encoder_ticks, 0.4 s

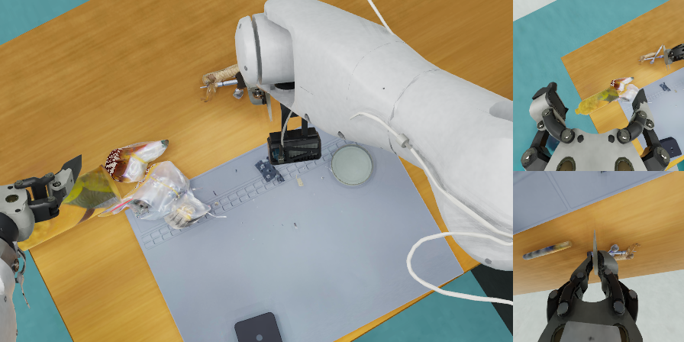R joints 2 -97 -54 -37 -114 -27 -36, 557 -52 43, 20 4 -98, 1 100 4, 9. L joints 90 -84 -94 -126 78 -8 -65, 452 254 215, 79 -10 -61, -15 -99 -3, 121. Camera 224 21 916, 23 -4 -97, -17 -99 0
2069,950,1432,1623,747,1738,1636,9,3067,1097,977,611,2939,1958,1311,121

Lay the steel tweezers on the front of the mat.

2085,957,1437,1606,751,1735,1639,0,3067,1097,977,611,2939,1958,1311,121
